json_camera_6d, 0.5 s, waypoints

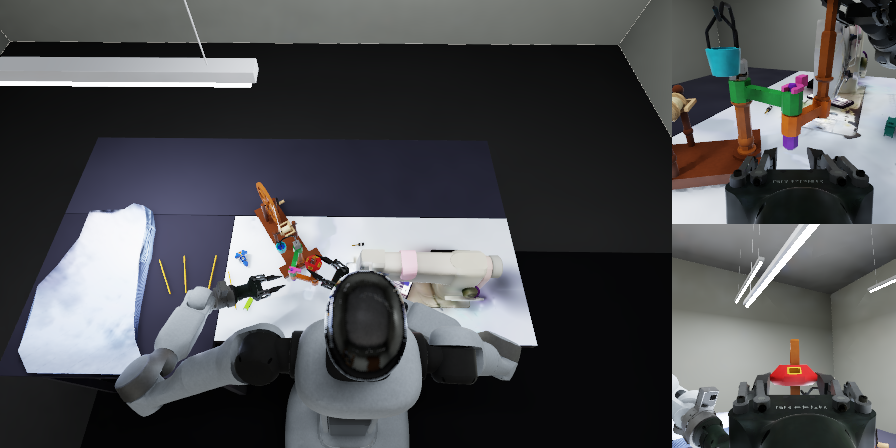R -73 130 1238, -86 -51 -4, 45 -78 44, 54. L -204 214 1406, 87 -19 45, 40 80 -45, 37. Camera 1427, 0 -50 -87
{"right": {"position": [-0.073, 0.130, 1.238], "rotation": [0.256, -0.355, -0.899, 0.445, -0.782, 0.436], "gripper": 0.054}, "left": {"position": [-0.204, 0.214, 1.406], "rotation": [0.276, -0.576, -0.769, 0.403, 0.796, -0.452], "gripper": 0.037}}

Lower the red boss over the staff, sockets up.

{"right": {"position": [-0.074, 0.148, 1.277], "rotation": [0.253, -0.360, -0.898, 0.452, -0.777, 0.439], "gripper": 0.013}, "left": {"position": [-0.204, 0.213, 1.406], "rotation": [0.275, -0.577, -0.769, 0.403, 0.796, -0.452], "gripper": 0.037}}
